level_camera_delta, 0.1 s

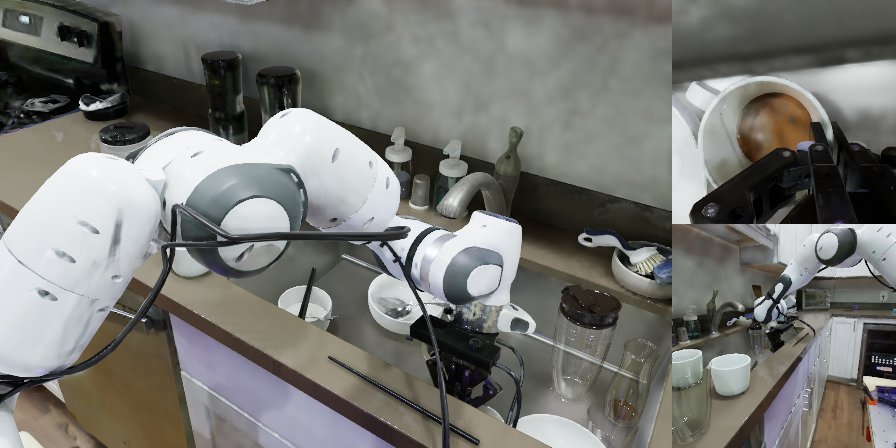R 196 752 598, -15 94 -32, -75 10 65, 8. Camera 623, 0 53 85, 100 0 0

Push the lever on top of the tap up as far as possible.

R502501489500496501492
